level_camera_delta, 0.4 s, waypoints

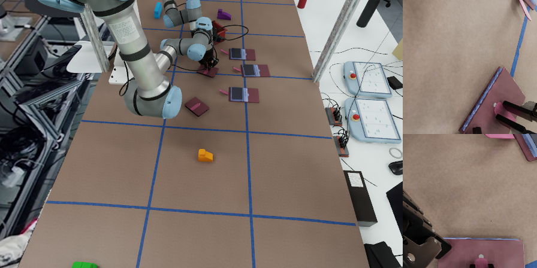R 47 974 1163, 9 98 19, 90 0 -43, 17. L 16 975 1211, 17 80 -58, 22 -60 -77, 0. Camera 1001, 1 81 59, 100 -1 0

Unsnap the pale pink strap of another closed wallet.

R498493497516500493483 L500500500500500500499
